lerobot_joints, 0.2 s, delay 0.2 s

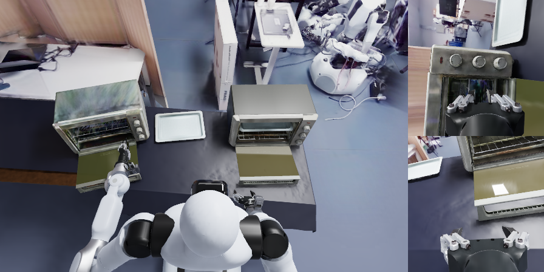R joints -113 67 30 139 35 -33 17, 302 -209 45, 74 9 -67, -1 -99 -14, 90. L joints 83 -47 -41 -110 41 15 12, 541 435 152, 96 11 -27, -26 -14 -96, 27. Camera -140 24 1312, 53 -1 -85, 1 -100 2
{"right_j1.pos": -112.9, "right_j2.pos": 66.9, "right_j3.pos": 29.7, "right_j4.pos": 139.5, "right_j5.pos": 35.5, "right_j6.pos": -33.3, "right_j7.pos": 16.7, "right_grip.pos": 100, "left_j1.pos": 83.4, "left_j2.pos": -47.4, "left_j3.pos": -40.9, "left_j4.pos": -110.5, "left_j5.pos": 41.0, "left_j6.pos": 15.5, "left_j7.pos": 12.1, "left_grip.pos": 30}

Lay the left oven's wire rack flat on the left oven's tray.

{"right_j1.pos": -112.9, "right_j2.pos": 66.9, "right_j3.pos": 29.7, "right_j4.pos": 139.5, "right_j5.pos": 35.5, "right_j6.pos": -33.3, "right_j7.pos": 16.7, "right_grip.pos": 100, "left_j1.pos": 84.4, "left_j2.pos": -45.2, "left_j3.pos": -48.6, "left_j4.pos": -95.3, "left_j5.pos": 40.8, "left_j6.pos": 2.0, "left_j7.pos": -1.1, "left_grip.pos": 30}
